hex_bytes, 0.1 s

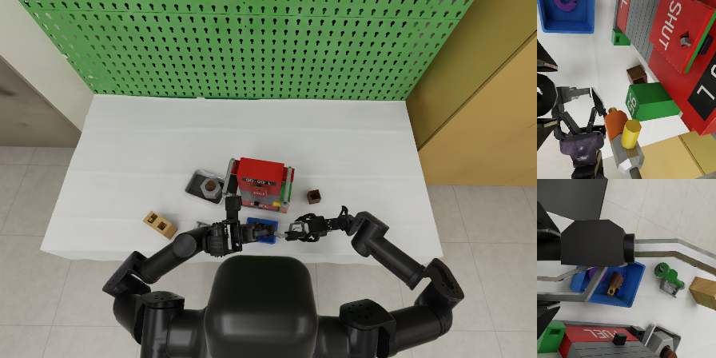R 142 1103 276, -72 70 5, -12 -19 97, 56. L 13 974 251, 71 63 33, 70 -68 -21, 44. Camera 1249, 2 91 42, 100 -2 0

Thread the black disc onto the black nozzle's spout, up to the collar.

800800800800800800DC27FA813815800800800FFF
